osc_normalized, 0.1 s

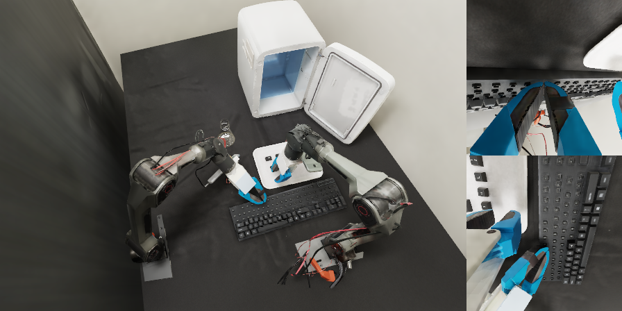R 267 -140 55, 3 1 -100, -97 -25 -3, 28. L 173 -76 31, -40 -56 -73, 64 -74 22, 0. Camera -135 26 955, 48 0 -88, -2 -100 -2

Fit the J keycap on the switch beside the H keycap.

[0.055, 0.016, -0.025, 0.000, 0.000, 0.000, 0.57, 0.000, 0.000, 0.000, 0.000, 0.000, 0.000, 1.00]
